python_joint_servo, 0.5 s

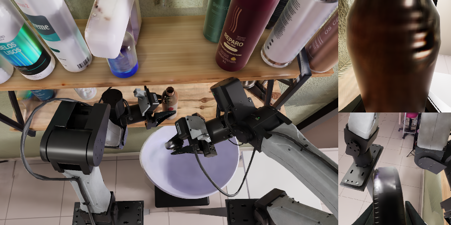R joints 31 72 51 -39 -60 -57, 158 32 200, -22 87 -44, 97 25 1, 27. L joints -6 113 28 67 67 14, 322 43 85, 29 -95 -12, -96 -29 3, 49. Camera 12 50 783, 38 -1 -93, -2 -100 0
right.servo_j([0.532, 1.264, 0.888, -0.678, -1.039, -1.003])
right.gripper.move(0.027)
left.servo_j([-0.103, 1.964, 0.491, 1.173, 1.162, 0.248])
left.gripper.move(0.049)

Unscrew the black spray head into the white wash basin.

right.servo_j([0.605, 1.358, 0.723, -0.521, -0.883, -1.083])
right.gripper.move(0.000)
left.servo_j([-0.093, 2.144, 0.623, 1.297, 1.082, 0.186])
left.gripper.move(0.006)
